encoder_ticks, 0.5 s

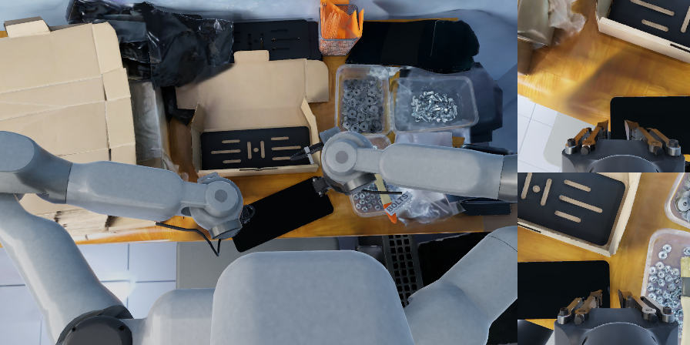R joints 30 37 -89 122 148 -33 61, 310 -165 42, 0 1 -100, 37 -93 -1, 27. L joints 160 54 -97 -127 -163 -26 -72, 230 63 44, 1 -1 -100, 37 -93 1, 26. Camera 91 1 1241, 21 0 -98, -2 -100 0
2394,2473,1037,3442,3736,1673,2745,27,3873,2662,950,600,190,1754,1234,26

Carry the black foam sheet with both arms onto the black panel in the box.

2415,2493,987,3436,3717,1697,2711,26,3891,2672,960,614,196,1747,1243,25
